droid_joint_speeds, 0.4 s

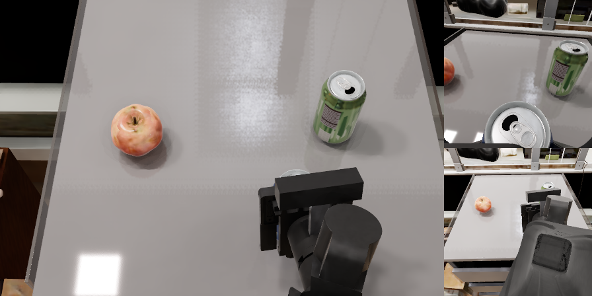R joints -19 104 49 30 -25 -11, 460 -88 68, 91 14 -38, 15 -99 1, 63. Camera 150 6 756, 50 1 -86, 1 -100 0

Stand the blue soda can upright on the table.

[-0.01, 0.00, 0.03, -0.05, -0.02, -0.01, 0.22]
